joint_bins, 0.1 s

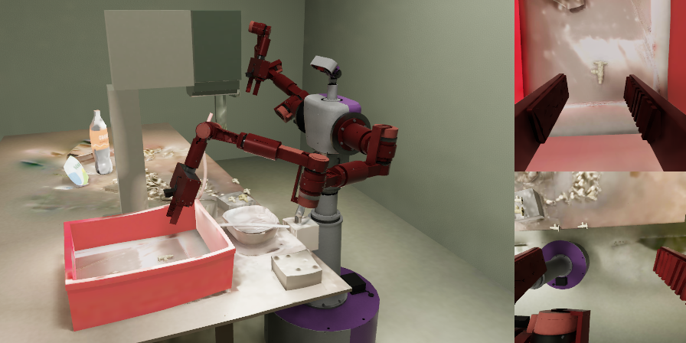R joints 58 17 13 -115 132 127 59, 193 -463 435, 30 3 -95, 1 -100 -3, 92. L joints -7 66 -6 -63 -77 83 -39, 746 338 200, 39 0 -92, 1 -100 0, 48. Camera 943 1678 838, -32 -88 -34, -94 34 0

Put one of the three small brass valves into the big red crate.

128 128 128 128 128 128 128 255 127 128 128 128 128 128 128 134
